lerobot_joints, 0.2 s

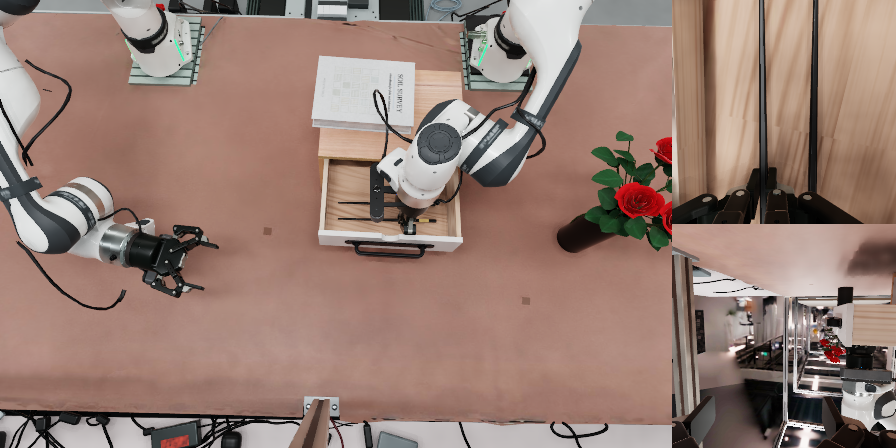R joints -24 50 34 -97 84 117 36, 697 -240 206, 22 97 0, -97 22 1, 89. L joints -15 29 -17 -103 11 131 52, 555 184 135, 0 -1 -100, -100 1 0, 11. Camera 880 23 1045, -32 0 -95, -1 100 1
{"right_j1.pos": -24.4, "right_j2.pos": 50.1, "right_j3.pos": 34.2, "right_j4.pos": -96.9, "right_j5.pos": 84.0, "right_j6.pos": 117.4, "right_j7.pos": 36.2, "right_grip.pos": 100, "left_j1.pos": -15.3, "left_j2.pos": 28.8, "left_j3.pos": -17.4, "left_j4.pos": -103.3, "left_j5.pos": 11.0, "left_j6.pos": 130.8, "left_j7.pos": 52.1, "left_grip.pos": 12}

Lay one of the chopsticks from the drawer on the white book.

{"right_j1.pos": -24.4, "right_j2.pos": 50.1, "right_j3.pos": 34.2, "right_j4.pos": -96.9, "right_j5.pos": 84.0, "right_j6.pos": 117.4, "right_j7.pos": 36.2, "right_grip.pos": 100, "left_j1.pos": -15.3, "left_j2.pos": 28.8, "left_j3.pos": -17.5, "left_j4.pos": -103.4, "left_j5.pos": 11.1, "left_j6.pos": 130.8, "left_j7.pos": 52.0, "left_grip.pos": 0}
